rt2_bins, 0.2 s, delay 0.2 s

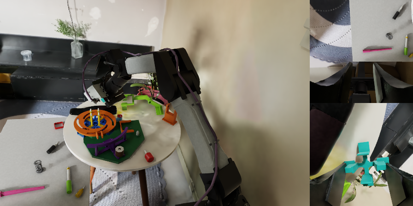R 560 -49 47, 42 43 -80, 59 54 60, 67. L 269 300 239, 42 0 -91, -2 -100 0, 37. Camera -269 -20 560, 80 -24 -55, -21 -97 11

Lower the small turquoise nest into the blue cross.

0 114 132 146 141 144 121 178 128 128 128 128 128 128 146
